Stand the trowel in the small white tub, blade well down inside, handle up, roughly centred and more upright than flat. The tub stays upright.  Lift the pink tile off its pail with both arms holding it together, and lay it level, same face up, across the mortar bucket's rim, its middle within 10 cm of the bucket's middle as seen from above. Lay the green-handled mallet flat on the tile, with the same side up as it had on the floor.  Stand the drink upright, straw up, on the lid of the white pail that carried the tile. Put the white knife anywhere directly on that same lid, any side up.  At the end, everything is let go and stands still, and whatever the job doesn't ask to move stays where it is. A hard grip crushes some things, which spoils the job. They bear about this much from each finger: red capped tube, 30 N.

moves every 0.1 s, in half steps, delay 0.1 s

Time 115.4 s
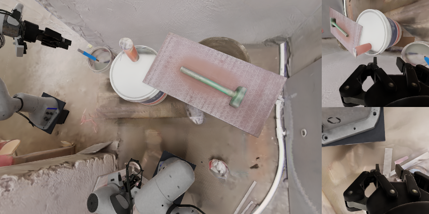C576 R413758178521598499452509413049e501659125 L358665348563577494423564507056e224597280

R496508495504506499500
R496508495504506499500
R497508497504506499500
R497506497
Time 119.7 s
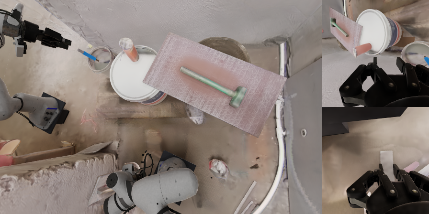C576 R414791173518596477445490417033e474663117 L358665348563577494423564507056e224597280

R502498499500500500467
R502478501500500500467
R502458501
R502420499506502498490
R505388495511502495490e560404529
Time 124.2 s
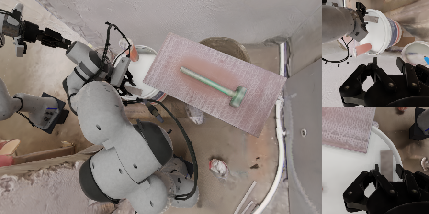C576 R420711304537589475470486406052e459600233 L358665348563577494423564507056e224597280

hold
R499498498
R499496498
R501494498
R501492498
R501490498
R501488496
R501486496
R503484495
R503482495
R503480495
R503478495
R503478495
R503478495
R503478495
R503478495
R503478495
R503478495
R503478495
R503478495
R503478495
R503478495
R503478495
R503478495
R503478495
R503478495
R503478495
R503478495
R503462495
R503446495
R505412486
R507378479
R516352446
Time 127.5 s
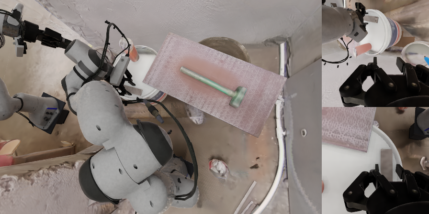C576 R419709305536590474471485406052e459600232 L358665348563577494423564507056e224597280

R522340415
R527348389
R531360373505500495500
R536384376504500493500
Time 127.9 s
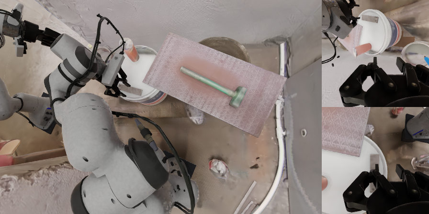C576 R418690295534590473471483406052e457595217 L358665348563577494423564507056e224597280

R538404384504500493500
R535424403504500493500
R531438419
R527454441
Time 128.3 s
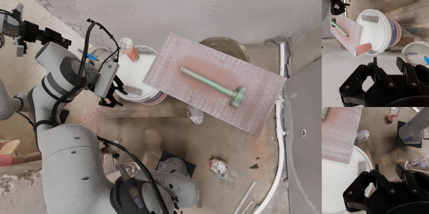C576 R421681285536590475471485405052e455593202 L358665348563577494423564507056e224597280

R521464455
R517472464
R514474467
R512474470
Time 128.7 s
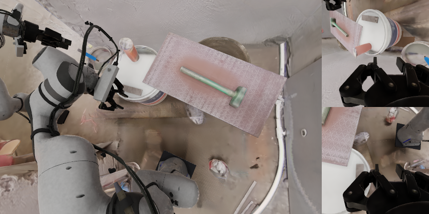C576 R422679282537590475471486405052e454593197 L358665348563577494423564507056e224597280

R510474470
R510474475
R507480481
R505488488
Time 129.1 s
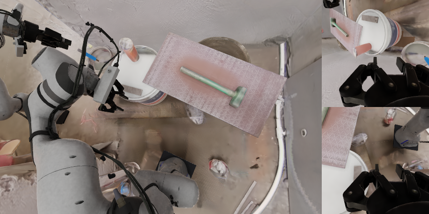C576 R423677279537589474471485406052e454593195 L358665348563577494423564507056e224597280

R503496495
hold
R499504504
R497504505
